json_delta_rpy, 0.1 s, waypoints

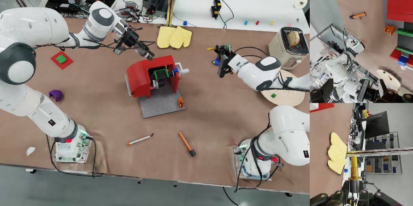R 494 -270 299, 84 47 -27, 26 10 96, 18. L 336 82 367, -38 -80 -46, 78 -2 -63, 79. Camera -283 28 1110, 44 3 -90, 9 -100 1

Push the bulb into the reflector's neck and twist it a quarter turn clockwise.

{"right": {"position": {"x": 0.3, "y": 0.4, "z": 0.2}, "rotation": {"roll": -0.3, "pitch": 0.0, "yaw": -0.1}, "grip": 0.00}, "left": {"position": {"x": -2.7, "y": -14.9, "z": 3.0}, "rotation": {"roll": 11.0, "pitch": -11.6, "yaw": -10.3}}}
